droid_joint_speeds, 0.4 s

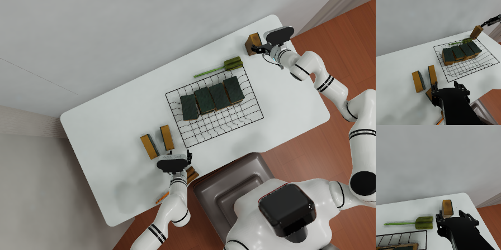R joints 43 82 -114 -65 41 59 39, 557 -342 145, 56 -11 -82, -20 -98 0, 61. L joints -41 -53 148 131 -40 -51 -67, 323 184 169, 44 -23 -87, -43 -90 2, 61. Camera 329 139 1225, 7 -4 -100, -49 -87 0

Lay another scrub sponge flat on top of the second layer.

[0.00, 0.00, 0.00, 0.00, 0.00, 0.00, 0.00, 0.00, -0.11, 0.00, -0.12, -0.01, -0.41, -0.38, -0.45, 0.00]
